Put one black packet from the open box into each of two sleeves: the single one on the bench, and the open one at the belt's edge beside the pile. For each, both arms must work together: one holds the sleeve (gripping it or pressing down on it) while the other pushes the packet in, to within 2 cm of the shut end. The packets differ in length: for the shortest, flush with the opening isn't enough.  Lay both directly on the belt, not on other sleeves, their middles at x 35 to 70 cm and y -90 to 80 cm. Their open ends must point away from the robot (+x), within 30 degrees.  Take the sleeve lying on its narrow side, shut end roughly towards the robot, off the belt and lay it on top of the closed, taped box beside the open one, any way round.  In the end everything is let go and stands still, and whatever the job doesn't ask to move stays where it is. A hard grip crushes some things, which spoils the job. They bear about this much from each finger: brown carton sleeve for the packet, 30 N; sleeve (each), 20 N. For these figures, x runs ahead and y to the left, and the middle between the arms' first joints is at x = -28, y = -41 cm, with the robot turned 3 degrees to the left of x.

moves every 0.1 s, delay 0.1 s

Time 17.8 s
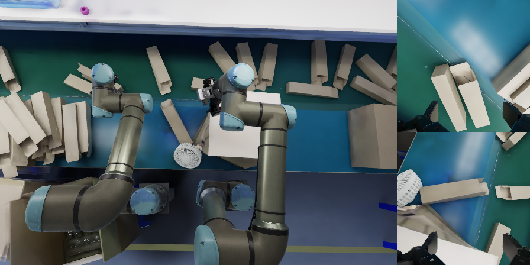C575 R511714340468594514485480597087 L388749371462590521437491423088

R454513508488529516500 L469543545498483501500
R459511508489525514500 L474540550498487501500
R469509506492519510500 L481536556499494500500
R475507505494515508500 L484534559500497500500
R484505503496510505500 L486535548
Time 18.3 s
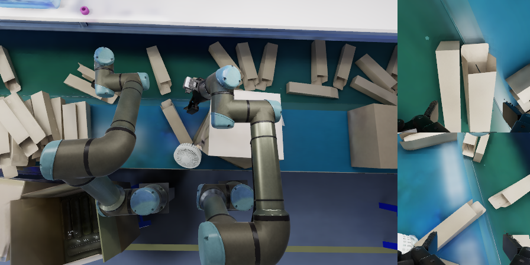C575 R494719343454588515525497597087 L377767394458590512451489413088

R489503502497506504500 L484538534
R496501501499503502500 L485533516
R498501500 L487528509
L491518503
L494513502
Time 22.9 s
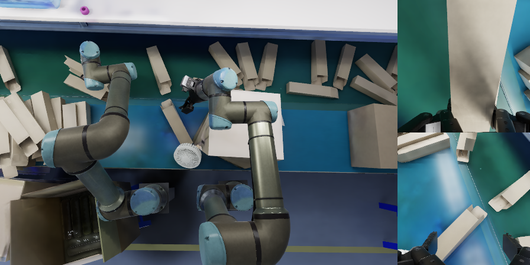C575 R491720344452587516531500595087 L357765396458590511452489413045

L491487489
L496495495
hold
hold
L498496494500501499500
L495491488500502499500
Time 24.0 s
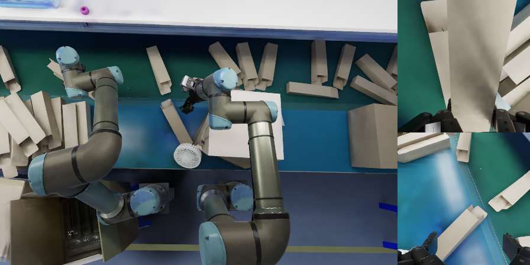C575 R491720344452587516531500595087 L346749376459590514446489416045

L465471442500506500500
L462477440500506500500
L462481439500506500500
L460488439500506500500
L459492439500505500500
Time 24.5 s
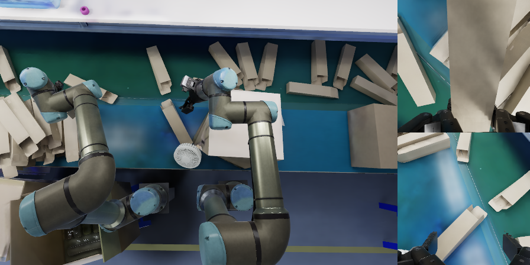C575 R491720344452587516531500595087 L329739349461590518438489422045

L458497439500505500500
L457499439500504500500
L457500440500505500500
L457500439500505500500
L457501439500505500500
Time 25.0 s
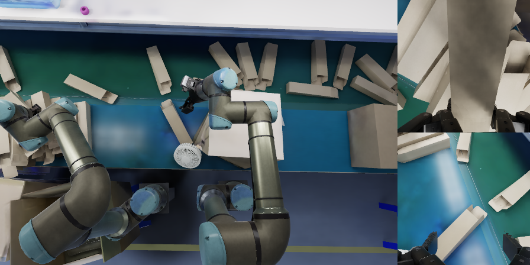C575 R491720344452587516531500595087 L310738321462590521433489427045

L457502439500504500500
L457501440500504500500
L456500440500505500500
L456501440500505500500
L456502440500505500500
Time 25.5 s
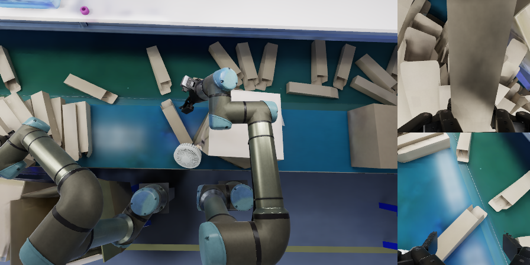C575 R491720344452587516531500595087 L291738292464590524427489432045

L457502440500504500500
L457501440500505499500
L457501439500505499500
L457501439500505500500
L457502439500504500500
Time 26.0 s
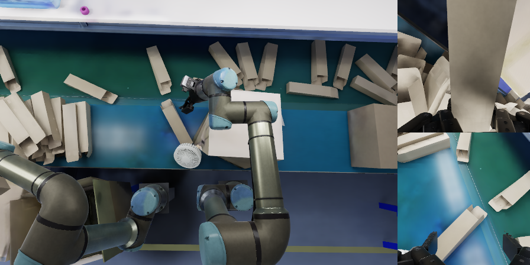C575 R491720344452587516531500595087 L272738264466590527422489438045

L457502440500504500500
L457504439500505500500
L458506439500505500500
L464516438500504500500
L469524438
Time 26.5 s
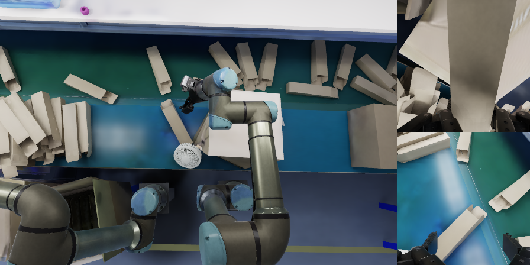C575 R491720344452587516531500595087 L253740236468590529418489443045

L477537440
L481543442
L488545456
L491541468
L495535485
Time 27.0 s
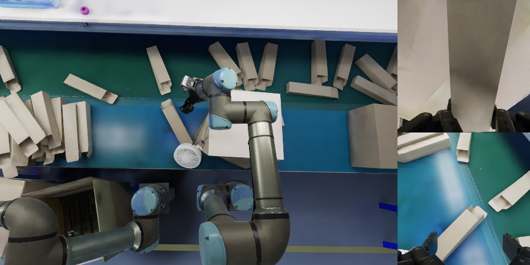C575 R491720344452587516531500595087 L246758213468590529418488444045

L498532491
L500524498
L500519499
L500512500
L500509500
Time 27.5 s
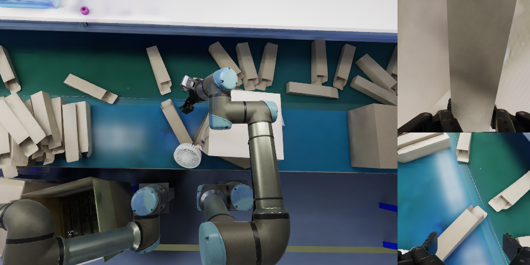C575 R491720344452587516531500595087 L245768211468590529418489444045

L501505500
L501504500
L501503500
L501503501
L501503501
L501503501
L501503501
L501502501
L501502501500501499519
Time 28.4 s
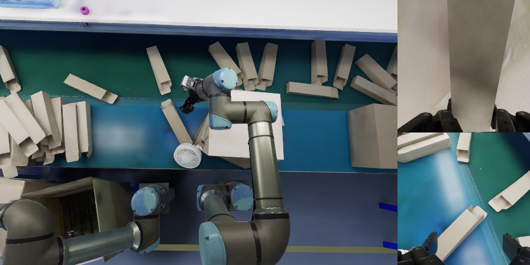C575 R491720344452587516531500595087 L245769211467590529418488444045

L501502501500501499519
L500496501500500499519
L500490500500500500508
L500475500
L501463500
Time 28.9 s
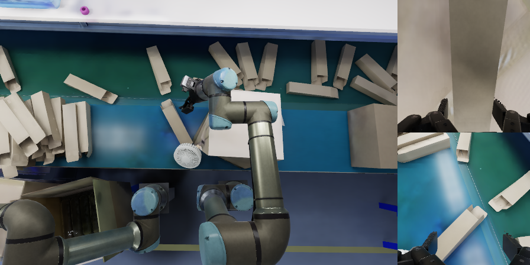C575 R491720344452587516531500595087 L245766211468590529418489444064

L503445500500499500500
L505435500500498500500
L518433499500486500506
L530440500500476500506
L545463499500464500506
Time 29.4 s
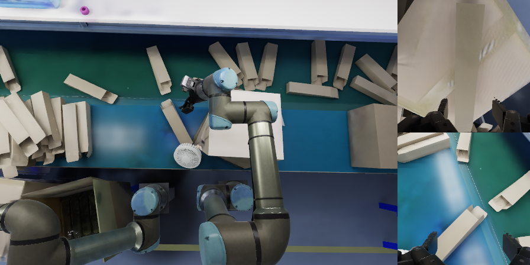C575 R491720344452587516531500595087 L251740211465590524427489432069

L549479499500460501500
L553494498500457501500
L553494498500457500500
L553496498500457500500
L553496498500456500500
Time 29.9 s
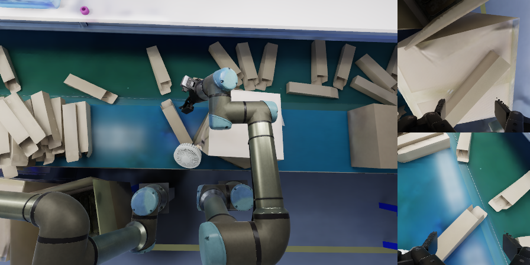C575 R491720344452587516531500595087 L275734210457590497484489402070

L553496498501457500500
L554496498501457499500
L554496499504457498500
L554497499505457497500
L554497499509458496500
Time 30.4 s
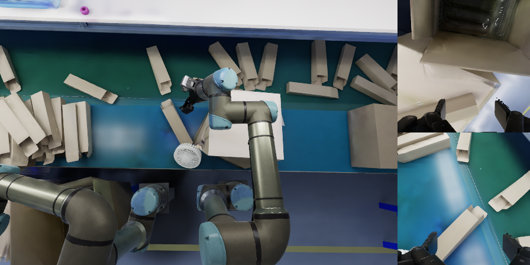C575 R491720344452587516531500595087 L299732210470592474551492414070

L553497500511459496500
L552497500514459496500
L551496500515459496500
L551496500516460495500
L551496500516460495500
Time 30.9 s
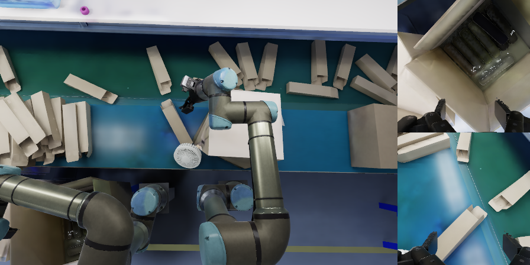C575 R491720344452587516531500595087 L323732210493598482593500463070

L551496500516460495500
L552497500516460495500
L546498500514464496500
L541498500512468496500
L530498500509476497500
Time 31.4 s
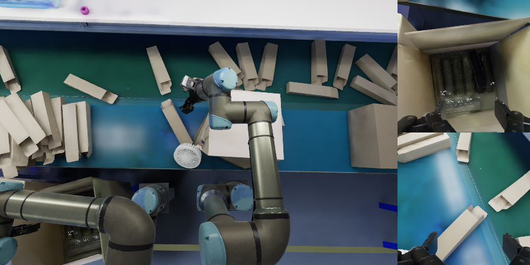C575 R491720344452587516531500595087 L345730211503600505598496521070

L524498500507482498500
L515499500504489499500
L511500500503492499500
L505500500501496499500
L503500500
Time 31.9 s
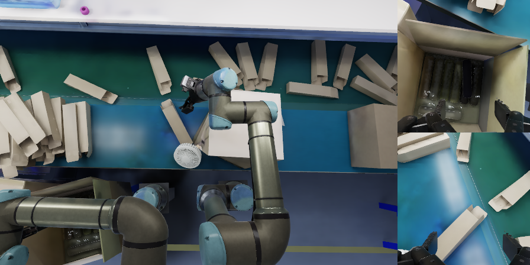C575 R491720344452587516531500595087 L352730211503599513592492539070

hold
hold
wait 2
L500508497503500499500
L501515495505500498500
L503532489509499496500
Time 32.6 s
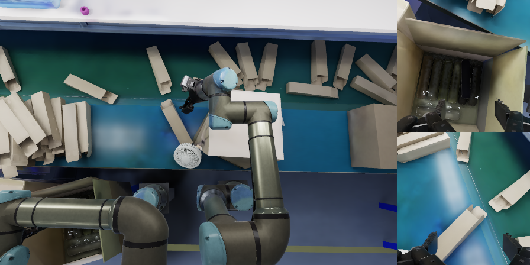C575 R491720344452587516531500595087 L352732210505599516591489539070

L504543486512498494500
L505557483515497493500
L505562483515497493500
L507567486513498494500
L507567489511498495500
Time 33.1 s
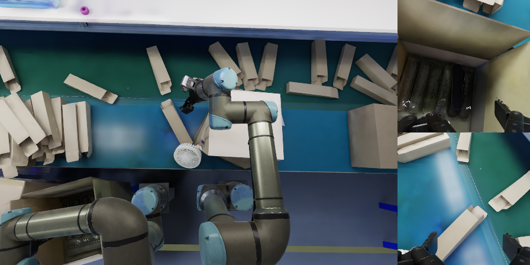C575 R491720344452587516531500595087 L354756203513592536588473538070

L507568495508498496500
L507568497506498497500
L508568502503499498500
L508568504
L508568507
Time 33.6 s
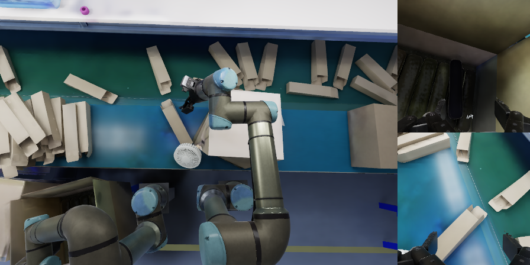C575 R491720344452587516531500595087 L358787203516589544586466537070

L508568507
L509567509
L509567510
L509559514
L509552516
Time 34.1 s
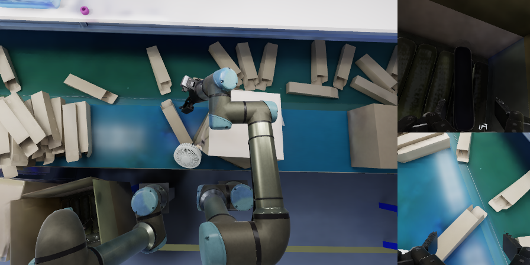C575 R491720344452587516531500595087 L361817207516589544586466537070

L507538516
L506530514
L504518510
L503513507
L501506503
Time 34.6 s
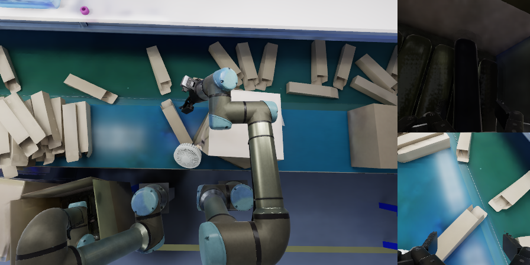C575 R491720344452587516531500595087 L363830212516589544586466537070

L501503501
hold
hold
L501503503
L501506505
L501509507
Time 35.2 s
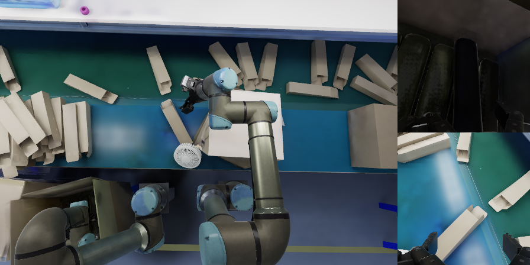C575 R491720344452587516531500595087 L364831213516589544586466537070

L501510506
L502510506
L502510505
L502510505
L502510505
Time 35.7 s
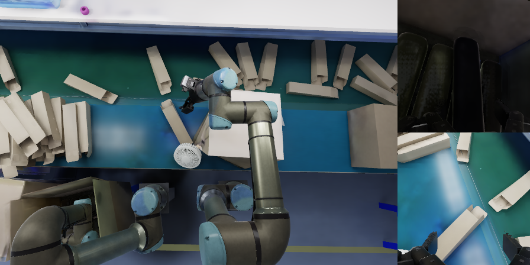C575 R491720344452587516531500595087 L364836216516589544586466537070

L502510505
L502509505
L502510505
L502510505
L502509504
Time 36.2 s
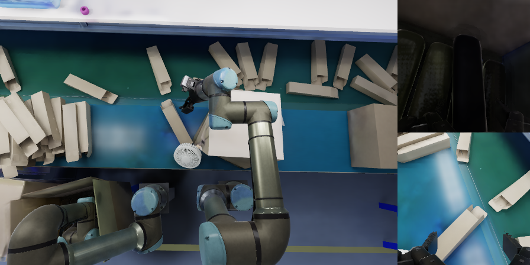C575 R491720344452587516531500595087 L365840218516589544586466537070

L502507504
L502504503
L501503502
L501502500500500500463
L500501500500500500463
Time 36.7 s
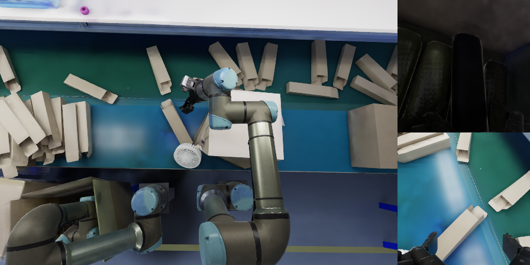C575 R491720344452587516531500595087 L365842219516588544586466537070

L500500500500500500463
L500500500500500500478
L500500500500500500485
L500500500500500500485
L499496498500500500485
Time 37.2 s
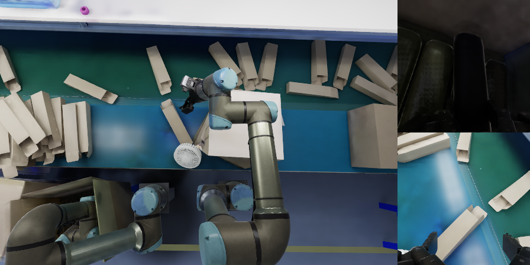C575 R491720344452587516531500595087 L365842219516588544586466537048

L499493496
L496483491
L495477488
L491463482
L491455478
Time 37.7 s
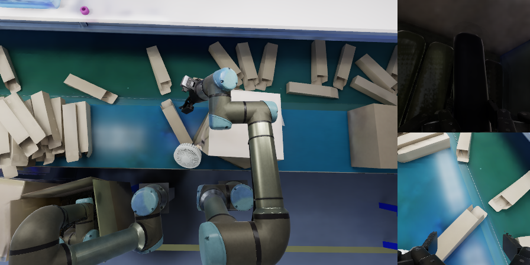C575 R491720344452587516531500595087 L364834215516588544586466537048

L487442475
L487436476
L484430480
L484429484
L483428488
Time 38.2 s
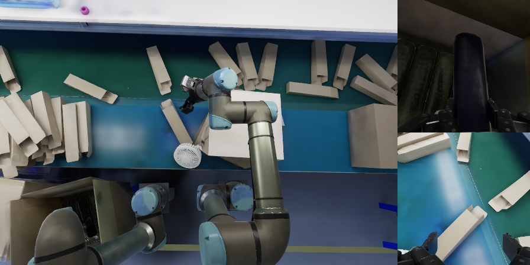C575 R491720344452587516531500595087 L358805205516588544586466537048

L484428489
L484427491
L485427493
L488426497
L491426501
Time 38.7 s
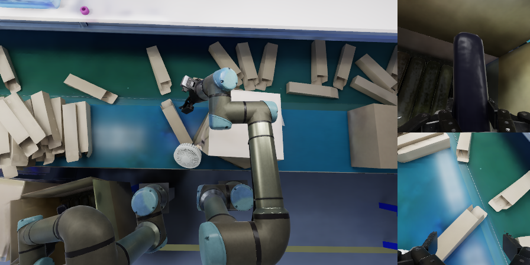C575 R491720344452587516531500595087 L352772202516588544586466537048

L495426506
L496426510
L500430520500505500490
L502433528501510500490
L508450546501521499490
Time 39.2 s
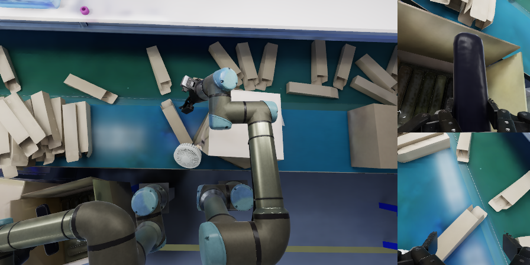C575 R491720344452587516531500595087 L351740208519588543588465533048

L512463557502528499490
L517484567501534499490
L518494567502535499490
L519503568502536498490
L519503568502536498490
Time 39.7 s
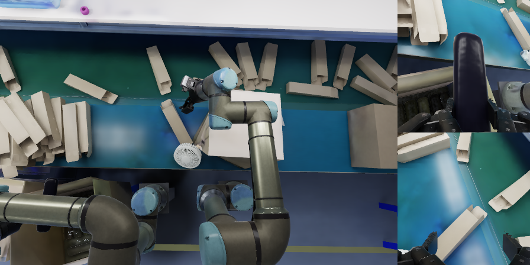C575 R491720344452587516531500595087 L358731237540587531592463485048

L518504567502536498490
L518503567502536498490
R493505501 L517504567502537498490
R486509502 L518503568502537498490
R472520504499502499500 L518506568502536498490
